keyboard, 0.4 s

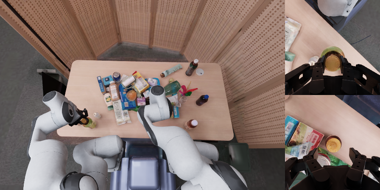R 101 991 245, 8 99 -11, -84 0 -54, 67. L -396 963 183, 16 97 -18, -74 0 -67, 29. Camera 1154, 0 93 36, 100 0 0

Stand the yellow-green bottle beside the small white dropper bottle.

R> a1 w1 L> f5 x29
